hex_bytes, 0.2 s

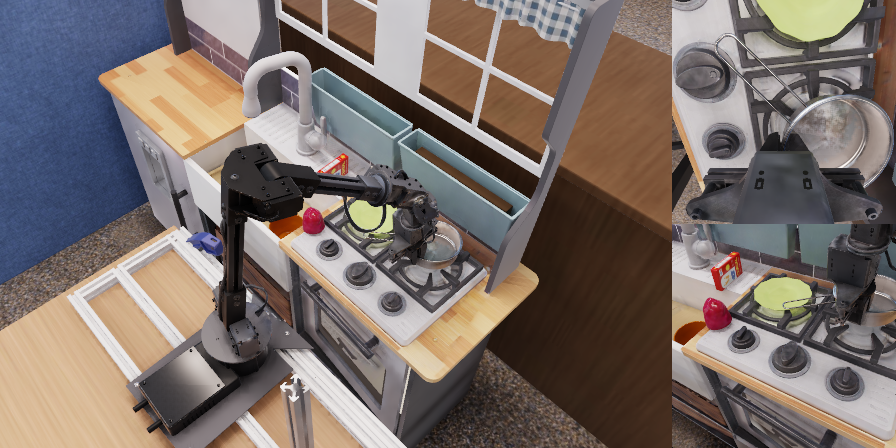R 129 761 590, 11 99 7, 79 -13 60, 7. Camera 825, 0 76 65, 100 0 0

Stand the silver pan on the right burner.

7EF81982D800800800FFF
